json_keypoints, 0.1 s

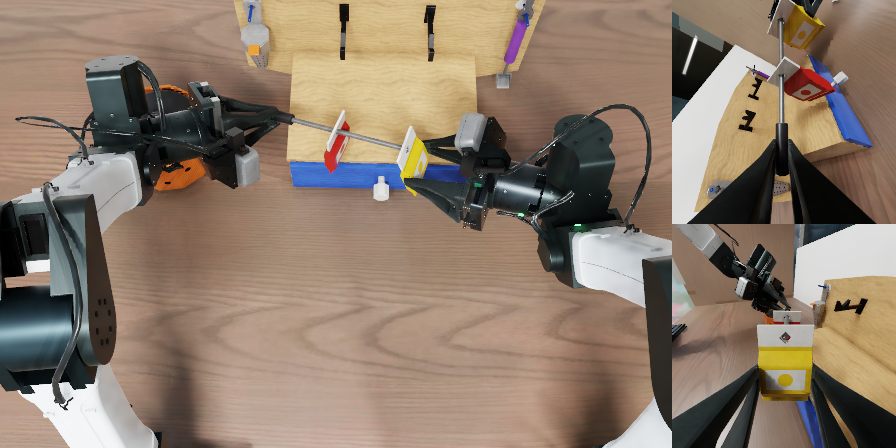R 370 -49 154, 33 93 -18, 94 -34 0, 47. L 436 132 150, 36 -90 -24, -53 2 -85, 13. Camera 11 34 915, 35 2 -94, 1 -100 -2
{"right": {"points": [329.6, -160.4, 175.2, 338.0, -37.8, 154.1, 401.4, -60.8, 154.0]}, "left": {"points": [392.6, 239.6, 179.4, 427.5, 132.0, 136.1, 444.7, 131.3, 164.0]}}

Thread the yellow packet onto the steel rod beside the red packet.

{"right": {"points": [329.6, -160.5, 175.1, 359.1, -45.5, 154.1, 380.3, -53.1, 154.1]}, "left": {"points": [391.7, 235.3, 178.4, 429.1, 127.2, 140.5, 439.6, 126.7, 157.5]}}
